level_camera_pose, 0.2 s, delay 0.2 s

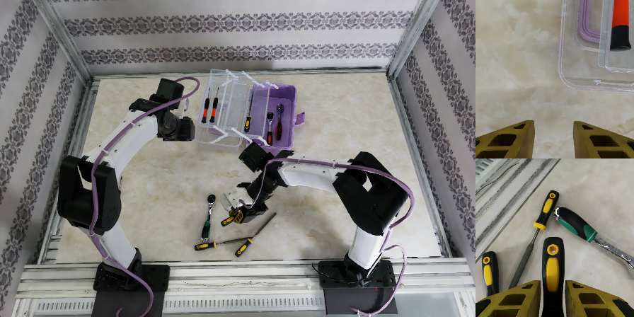R -24 894 321, -61 69 -40, -53 3 85, 16. L -177 828 556, 14 91 38, 99 -12 -8, 25. Camera 965, -2 87 49, 100 2 0
R494724330439569460447503585016 L456707389514591538599488492025

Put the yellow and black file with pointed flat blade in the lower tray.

R497710348431571489485501599000 L443707380511587547599491493025
